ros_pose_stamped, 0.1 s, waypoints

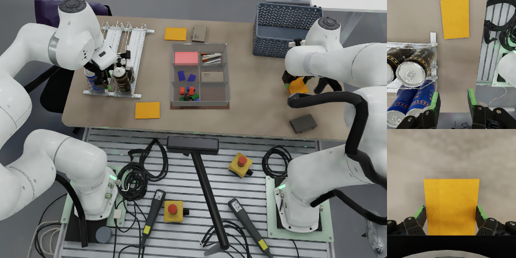R 420 -397 50, 0 0 -100, 31 -95 0, 75. L 290 337 190, 0 0 -100, -99 -11 0, 46. Camera -281 -1 1082, 41 2 -91, 6 -100 1
right_pose: {position: {x: 0.4195, y: -0.3965, z: 0.0500}, orientation: {x: 0.988, y: 0.155, z: 0.000, w: 0.002}}
right_gripper: {position: 0.0750}
left_pose: {position: {x: 0.2904, y: 0.3374, z: 0.1900}, orientation: {x: 0.745, y: -0.667, z: 0.000, w: 0.001}}
left_gripper: {position: 0.0456}

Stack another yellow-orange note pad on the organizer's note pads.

right_pose: {position: {x: 0.4437, y: -0.3027, z: 0.0694}, orientation: {x: 0.966, y: 0.260, z: -0.001, w: 0.000}}
right_gripper: {position: 0.0642}
left_pose: {position: {x: 0.2908, y: 0.3375, z: 0.1896}, orientation: {x: 0.744, y: -0.668, z: 0.003, w: 0.001}}
